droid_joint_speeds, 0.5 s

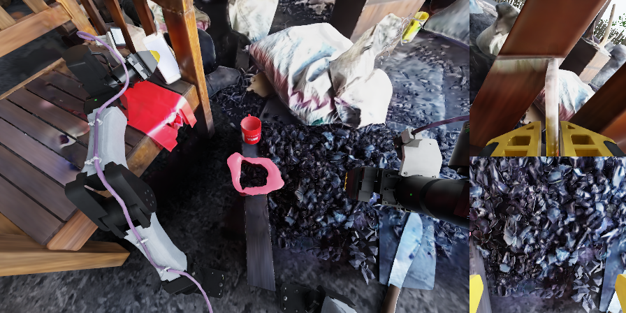R joints -13 76 97 -83 -6 -11, 269 -234 319, 47 -1 -88, -2 -100 0, 93. L joints 31 124 119 4 58 -29, 567 361 390, 89 -46 -1, -40 -77 49, 10. Camera 102 21 700, 45 14 -88, 16 -98 -7

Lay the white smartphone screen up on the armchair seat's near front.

[0.00, 0.00, 0.00, 0.00, 0.00, 0.00, 0.00, 0.04, -0.14, 0.01, -0.11, 0.00, -0.06, 1.00]
